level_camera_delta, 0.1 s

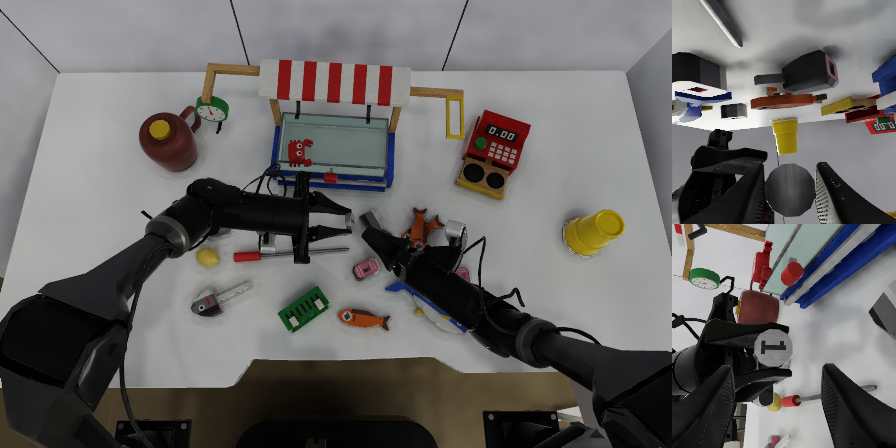R 65 656 190, -74 21 64, 32 95 7, 48. L 12 667 222, 89 45 5, 0 -10 99, 27. Camera 757, 0 95 31, 100 0 0

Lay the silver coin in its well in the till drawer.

R499500500500499500499 L501499498499501499495
